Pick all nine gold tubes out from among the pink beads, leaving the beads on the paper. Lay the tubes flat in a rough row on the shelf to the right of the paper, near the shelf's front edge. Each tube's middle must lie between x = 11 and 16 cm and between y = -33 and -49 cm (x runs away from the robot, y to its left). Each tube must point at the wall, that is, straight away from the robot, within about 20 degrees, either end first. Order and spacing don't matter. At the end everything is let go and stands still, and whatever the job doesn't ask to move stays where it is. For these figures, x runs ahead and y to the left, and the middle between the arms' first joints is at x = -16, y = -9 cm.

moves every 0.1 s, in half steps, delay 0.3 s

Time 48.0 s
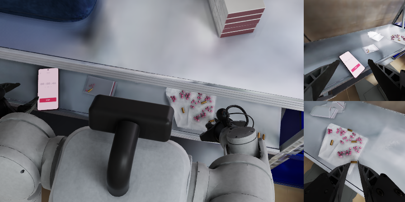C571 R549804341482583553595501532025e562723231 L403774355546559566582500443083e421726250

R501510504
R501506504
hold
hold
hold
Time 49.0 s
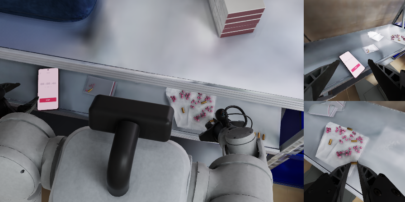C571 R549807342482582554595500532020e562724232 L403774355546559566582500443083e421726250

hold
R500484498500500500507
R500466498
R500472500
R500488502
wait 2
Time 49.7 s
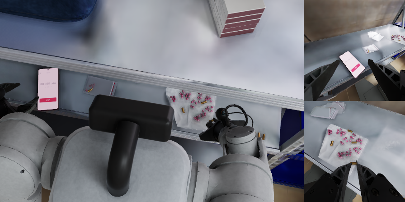C571 R549803341482582554595500531018e562723231 L403774355546559566582500443083e421726250

hold
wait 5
R507500496495486495500
R513500493492472490500
R528500496491468488500
R533502491490468490500
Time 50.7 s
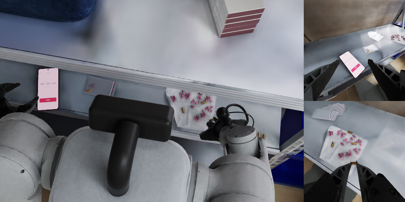C571 R549802341481583553594500534018e564722231 L403774355546559566582500443083e421726250

R539502492491468488500
R539502492491466488500
R537504490492466490500
R539504492491468488500
R539506490491468488500
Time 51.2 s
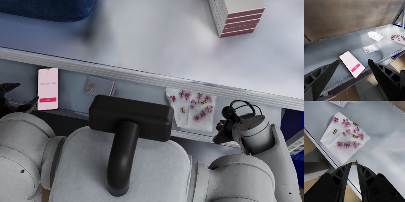C571 R556803338476589539580496560018e580716238 L403774355546559566582500443083e421726250

R539504492492468490500
R539506490492468490500
R539508492491468488500
R535510492489468488500
R531508493492468490500
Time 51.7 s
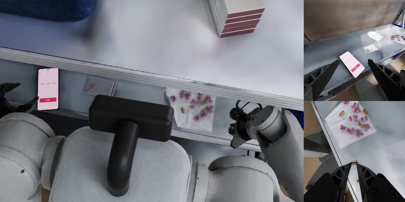C571 R565804334475594523558496581018e590709247 L403774355546559566582500443083e421726250

R520504500496482493500
R514504499494482493500
R512506497492472492500
R509510502495482495500
R503514503
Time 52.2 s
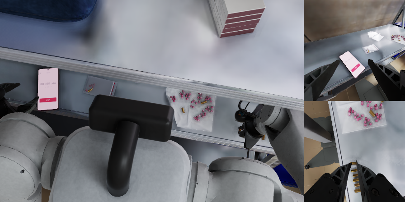C571 R572805332479597510535498594018e594706254 L403774355546559566582500443083e421726250

R502510502
R502504502502500498514
R500502502502500498507
hold
hold
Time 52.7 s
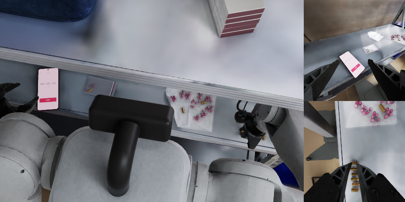C571 R573807332481598505526500597020e594707258 L403774355546559566582500443083e421726250

hold
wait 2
R500488502
R500474500
R500480500
R500494500
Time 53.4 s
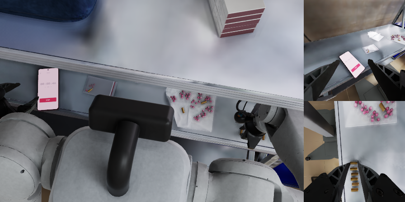C571 R573807332481598505526500597025e594707258 L403774355546559566582500443083e421726250

hold
hold
R486496511504514507500
R472492522508530510500
R457492536508530510500
R446494542508524510500
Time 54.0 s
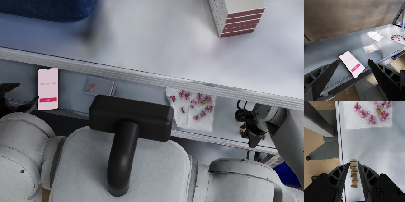C571 R573804332481598506528499596025e595706257 L403774355546559566582500443083e421726250

R443494549508522508500
R445496549510526510500
R444496553513530512500
R465498528506520507500
R468498523506522509500
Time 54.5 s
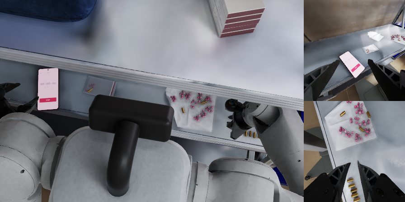C571 R561803342476595519551496586025e589713256 L403774355546559566582500443083e421726250

R466498534510532510500
R461500529511534512500
R469500525511534514500
R476502520509534514500
R479502517509534512500
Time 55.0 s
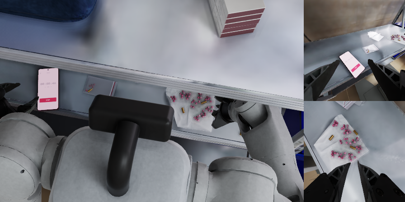C571 R551803351474591533572495570025e579721254 L403774355546559566582500443083e421726250

R483502514511536512500
R484502510511536512500
R489504506506520507500
R491504506
R498506509
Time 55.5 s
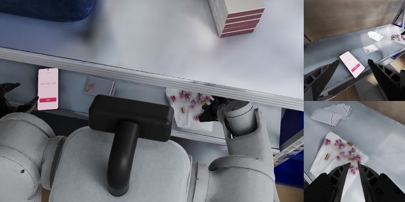C571 R545803357478584550590498543025e565728248 L403774355546559566582500443083e421726250

R496508509
R497508505
R499510504
R501510504
R500510502
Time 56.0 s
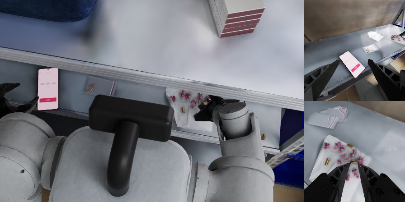C571 R543805358479583552592500538025e560730246 L403774355546559566582500443083e421726250

R500506502
hold
hold
R501500504
R501500504
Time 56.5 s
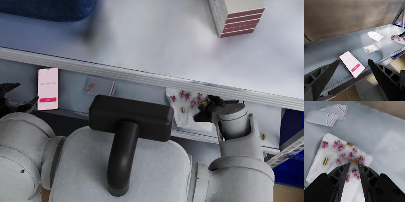C571 R543807358479583552592500538025e559731247 L403774355546559566582500443083e421726250

hold
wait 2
R500500500500500500489
R500500500500500500489
R500500500500500500494
hold
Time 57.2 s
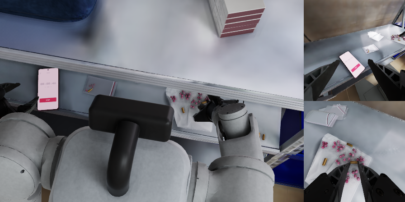C571 R543807358479583552592500538023e559731247 L403774355546559566582500443083e421726250

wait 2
R500482500500500500507
R500464500
R500472500
R500490498
R501500496
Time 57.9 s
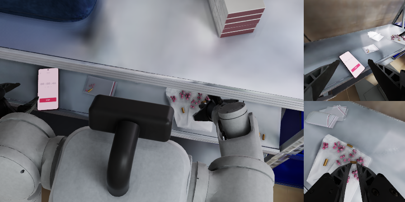C571 R543805358479583552593500538018e560730247 L403774355546559566582500443083e421726250

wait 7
R508500490495486495500
R519502482490470490500
R536500476491464488500
R544500466491464488500
R548502459491466486500
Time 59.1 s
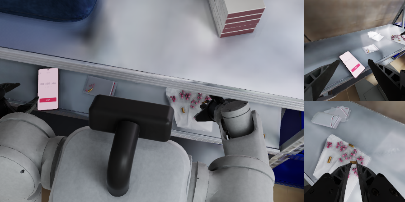C571 R544803356476585548589499545018e564728247 L403774355546559566582500443083e421726250

R547502461491466486500
R546506459489466486500
R547506461489464488500
R547508461491464488500
R549508461491466486500
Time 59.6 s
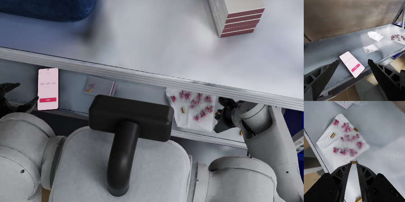C571 R555803346473591532570496571018e582718250 L403774355546559566582500443083e421726250

R527506476494482491500
R525506482494482493500
R525510476492474492500
R527506484494480491500
R518504488494476491500
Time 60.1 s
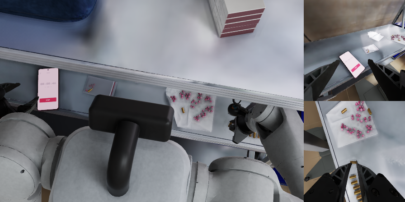C571 R564804337475595517548497588018e591710253 L403774355546559566582500443083e421726250

R518506488492468490500
R511510495494480493500
R507514503
R500510502
R500504502500500500514
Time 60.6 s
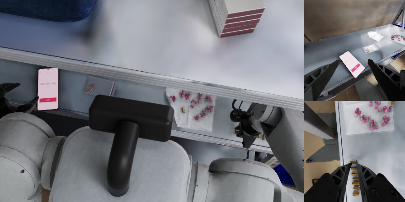C571 R570806332480598505527500596018e593708257 L403774355546559566582500443083e421726250

R500500502502500500508
hold
hold
hold
hold
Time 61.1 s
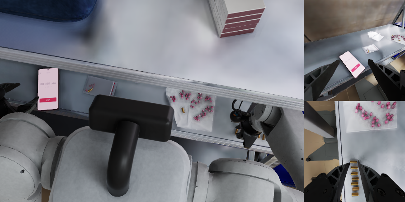C571 R570807332481598505525500597027e593708258 L403774355546559566582500443083e421726250

hold
R500488502
R500476502
R500482500
R500494498
R499500496
R499500496
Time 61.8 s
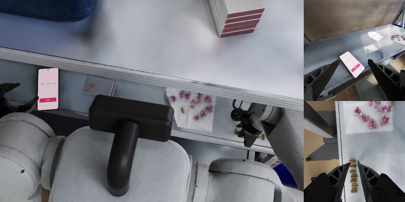C571 R570805333481598506525499597026e594707258 L403774355546559566582500443083e421726250

hold
hold
hold
hold
R488496511499498506486
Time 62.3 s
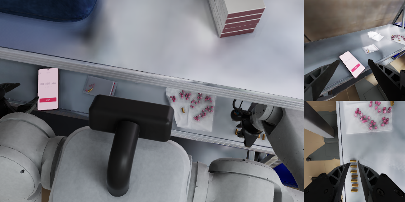C571 R570804332481598505525500597026e594707258 L403774355546559566582500443083e421726250

R478494521501496512486
R466494542505496511492
R456496552502496508500
R449496556502496508500
R468496540503498505500
R469498537503496505500
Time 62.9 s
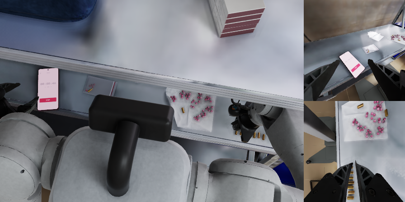C571 R565804337474596505523501597012e592710261 L403774355546559566582500443083e421726250

R459500548502496508500
R449498556502496510500
R453498555502494510500
R451500556503494512500
R471500537502498508500
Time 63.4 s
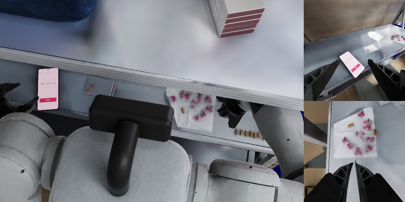C571 R554803349467594506520501598012e586716270 L403774355546559566582500443083e421726250

R476500530502496508500
R469500535502494510500
R465498538503494514500
R472500531503494514500
R479502525503496512500
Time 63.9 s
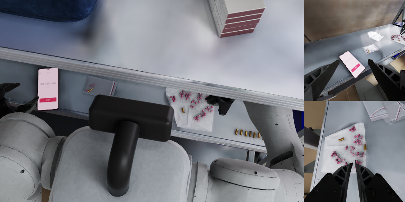C571 R544803359459591505516501599012e580719280 L403774355546559566582500443083e421726250

R480500523503494512500e492494530
R486502519503494514500e494492530
R490504519503494512500
R491506514501498506500
R490504512
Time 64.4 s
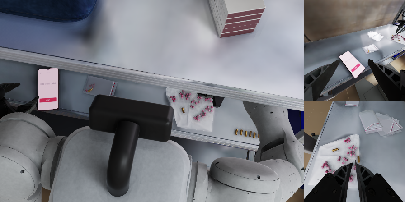C571 R537803366447585505510501599012e576720288 L403774355546559566582500443083e421726250

R492506510
R494508510
R497510507
R499510504
R500510502
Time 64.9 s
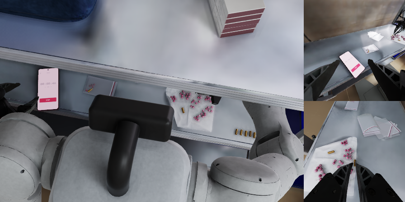C571 R535804368444582505509500600012e573720292 L403774355546559566582500443083e421726250

R500510502
R499506504
R499502504
hold
hold
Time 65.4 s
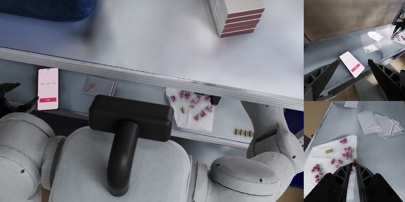C571 R535807368444582505509500600012e572720293 L403774355546559566582500443083e421726250

hold
R500500502500500500494
R500500500500500500494
hold
hold
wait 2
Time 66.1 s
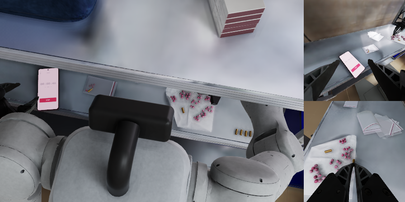C571 R535807369444582505509500600006e572720293 L403774355546559566582500443083e421726250

R500482500500500500506
R500464500
R500474500
R500492500
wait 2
R506500490498516500500
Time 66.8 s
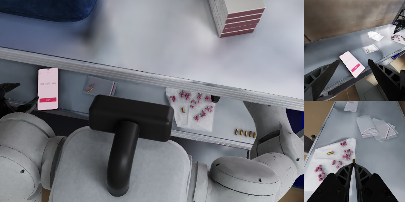C571 R535802369444583505508500600006e574719291 L403774355546559566582500443083e421726250

R511500485498532500500
R519502473500536500500
R523500466500536502500
R527500463500536500500
R527502463500536500500
R525500464500536502500
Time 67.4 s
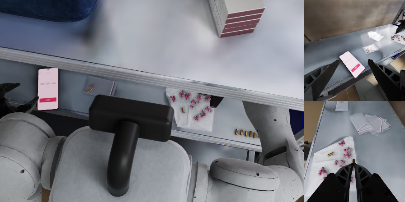C571 R538802366446583517530500595006e577721280 L403774355546559566582500443083e421726250

R526502462500536500500
R526502462500536500500
R525502464500536500500
R527502463498536500500
R527502463498536502500
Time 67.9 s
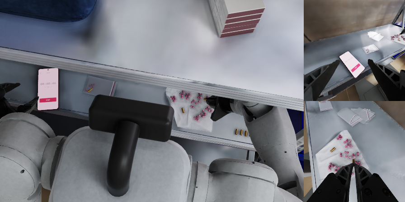C571 R545802358455583535561500579006e580721261 L403774355546559566582500443083e421726250

R527502463500538500500
R527504463500538500500
R523504464500536502500
R527504463498538500500
R527504463498538500500
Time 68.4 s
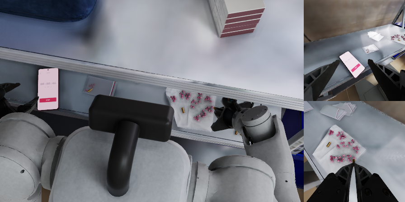C571 R553803350470583548584499554006e575722244 L403774355546559566582500443083e421726250

R527504465500538502500
R529506465500538502500
R529508463500538500500
R526508468500538500500
R522508469498538502500
